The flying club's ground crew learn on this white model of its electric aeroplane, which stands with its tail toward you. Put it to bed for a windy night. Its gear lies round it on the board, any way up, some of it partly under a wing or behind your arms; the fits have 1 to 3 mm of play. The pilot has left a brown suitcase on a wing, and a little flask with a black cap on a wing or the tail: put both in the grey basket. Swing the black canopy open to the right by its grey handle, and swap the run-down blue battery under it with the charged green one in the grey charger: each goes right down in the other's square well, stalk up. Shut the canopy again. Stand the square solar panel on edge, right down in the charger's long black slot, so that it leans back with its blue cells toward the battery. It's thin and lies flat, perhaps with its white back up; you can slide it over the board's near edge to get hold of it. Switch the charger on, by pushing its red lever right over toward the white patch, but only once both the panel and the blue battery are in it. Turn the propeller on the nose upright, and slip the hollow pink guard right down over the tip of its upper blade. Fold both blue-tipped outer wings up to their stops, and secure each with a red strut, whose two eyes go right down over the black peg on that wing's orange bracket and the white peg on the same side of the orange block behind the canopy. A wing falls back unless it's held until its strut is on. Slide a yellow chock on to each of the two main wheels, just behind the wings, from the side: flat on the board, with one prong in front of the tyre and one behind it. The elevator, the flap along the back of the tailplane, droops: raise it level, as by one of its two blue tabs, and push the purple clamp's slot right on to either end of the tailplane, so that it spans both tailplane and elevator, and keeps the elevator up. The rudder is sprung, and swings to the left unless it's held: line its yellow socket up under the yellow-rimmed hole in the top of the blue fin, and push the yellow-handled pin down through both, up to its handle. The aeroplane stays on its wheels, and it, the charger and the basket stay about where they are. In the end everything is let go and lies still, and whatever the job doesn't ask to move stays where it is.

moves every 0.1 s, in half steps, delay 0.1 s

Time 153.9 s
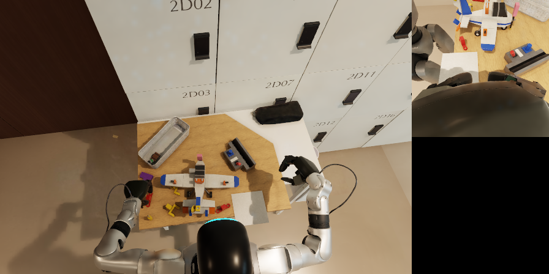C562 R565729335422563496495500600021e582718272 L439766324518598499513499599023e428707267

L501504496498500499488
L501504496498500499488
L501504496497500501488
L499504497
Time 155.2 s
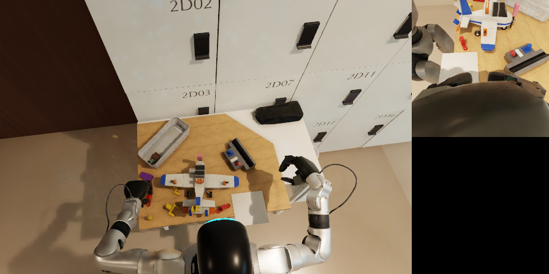C562 R565730335422563496495500600024e582719271 L439766324518598499513499599016e428706266

R455534504538508515540 L506444502501504498490
R453530506543510514536 L516432513507508497490
R452530507545510515528 L527422517508516498490
R452530507543508514520 L535412520508524498490
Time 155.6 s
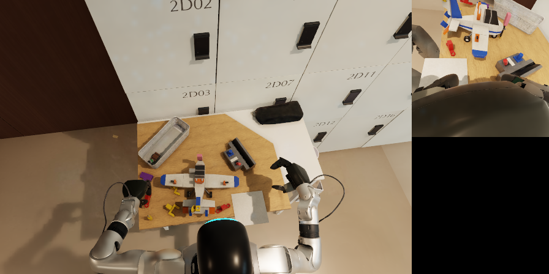C562 R558736335416553513502480598060e577728266 L439759322517598495516503599016e427701265

R463522505531504508513 L529432519508520498490
R461526501530504510510 L525442516507518497490
R456532502532506513507 L525446514506516499490
R445542500538506518506 L517452514507512500490
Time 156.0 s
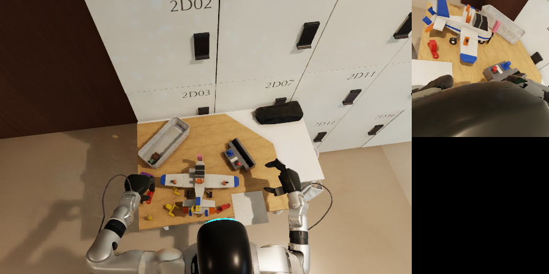C562 R552740336414542528510460591071e569735261 L443750323517598493527502596016e427697264

R444540502540506516505 L511468512507506500490
R456530498527502510505 L505482510507502497490
R457526496522500510505 L504482512508500498490
R461522498522500510505 L501482513508500498490
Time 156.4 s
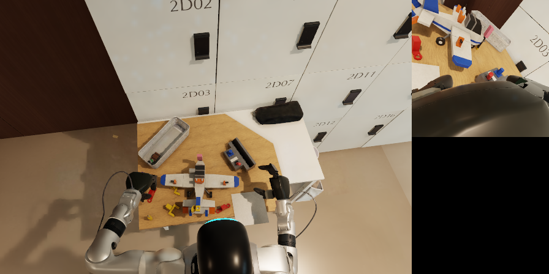C562 R546746337413529540519444581072e562739260 L445747323516598492531503595016e427695264

R456524498521500511500 L501482513507500500490
R463518498518500509500 L501486510
R464514496515498507500 L500492507
R466512497515498507500
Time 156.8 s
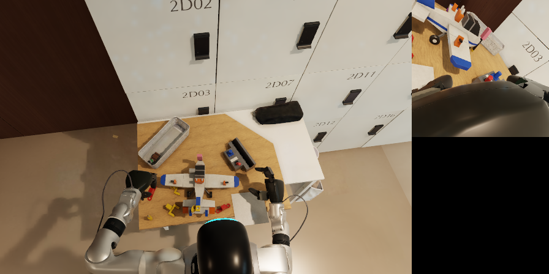C562 R543750337414520546525436573073e558741261 L445745324517598495531500595016e427695264

R466510497513498506500
R468510498512498508500
R468512498512498508500
R468510498510496507500
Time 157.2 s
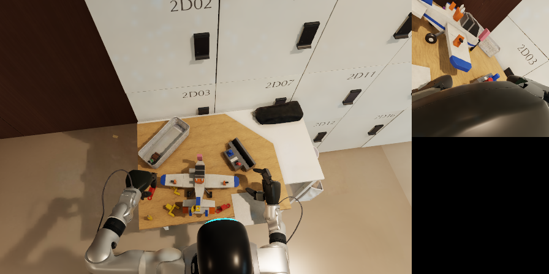C562 R541752337414514550528432568073e557741263 L445745325517598495531499595016e427695264

R472508496506494506500
R477504495502494504500
R479500496502494504500
R479498496
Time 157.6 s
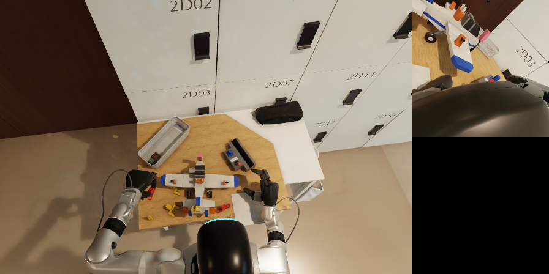C562 R539753337414512550529430565073e556742265 L445745325517598495531499595016e427695264

R479500496
R481498497
R485498497
R491498499
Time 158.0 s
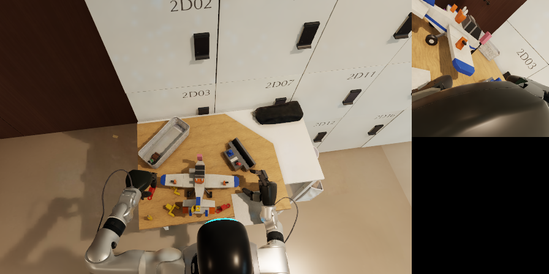C562 R538753337413511549528430565073e555742265 L445745325517598495531499595016e427695264

R494498501
hold
hold
hold
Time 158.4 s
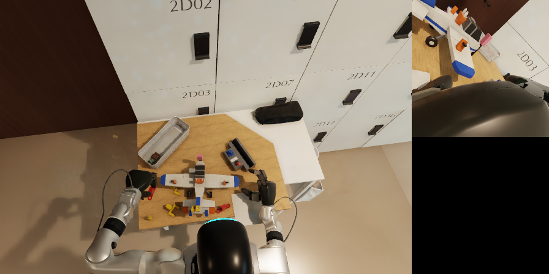C562 R537753337413510548528430565073e555742265 L445745325517598495531499595016e427695264

hold
L515480503500512500490
L532462506500524500490
L548446510500536500490
L554442509500540500490
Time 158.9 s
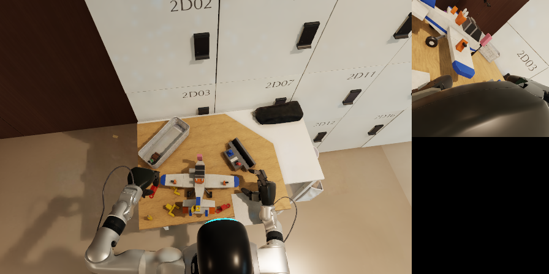C562 R537753337413510548528430565073e555742265 L449741326517598494539499592016e427695265

L557450508500544500490
L556460510499542502490
L556474510499544502490
L553482510499542502490
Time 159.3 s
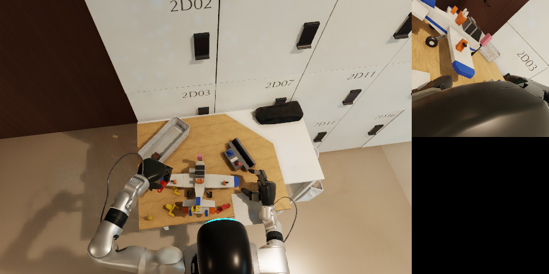C562 R537753337413510548528430566073e555742265 L459732328515598490561499579016e428696270

L551492509501542503490
L553496510501542503490
L553500510499544502490
L554502509499544502490
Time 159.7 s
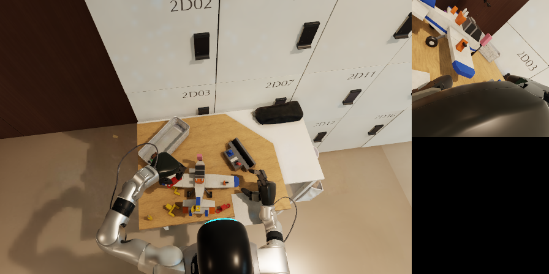C562 R537753337413510548528430566073e555742265 L469730330512598487580499560016e431699279

L551504509499542502490
L551504509499542502490
L553506510499544502490
L551506509499542502490
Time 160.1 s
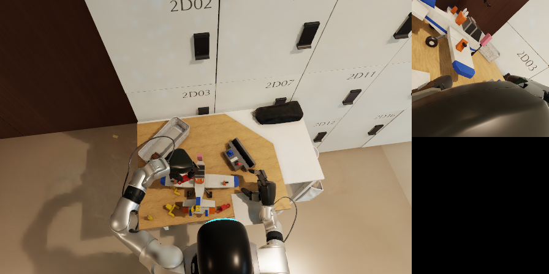C562 R537753337413510548528430566073e555742265 L479730332508598484593499537016e437702289

L533506505499528502490
L526506505501524503490
L526506505502522501490
L533504505500526500490
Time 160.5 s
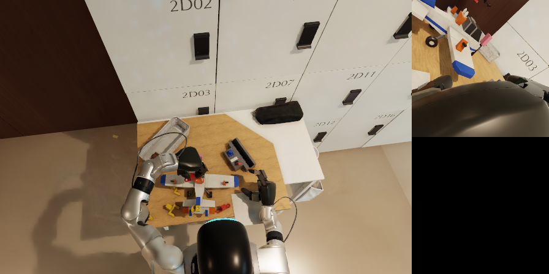C562 R537753337413510548528430566073e555742265 L486732334504598483598500520016e444703295

L522504503500520500490
L518502502500516500490
L515502503502514501490
L519502503500514500490
